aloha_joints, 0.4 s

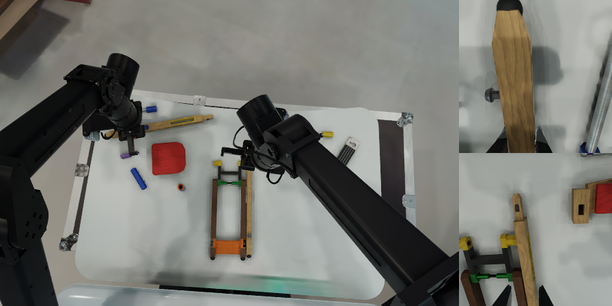R joints 34 122 94 -52 -1 38, 363 -52 92, 8 9 -99, -5 -99 -10, 19. L joints -8 133 98 -52 -1 -112, 438 244 26, -1 0 -100, 97 25 -1, 18. Camera 226 3 759, 22 1 -98, 7 -100 0
[-0.135, 2.330, 1.711, -0.910, -0.025, -1.956, 0.20, 0.594, 2.132, 1.638, -0.912, -0.009, 0.659, 0.22]

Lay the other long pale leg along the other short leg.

[-0.200, 2.368, 1.954, -1.216, 0.184, -2.139, 0.00, 0.455, 1.861, 1.565, -0.777, -0.097, 0.823, 0.29]
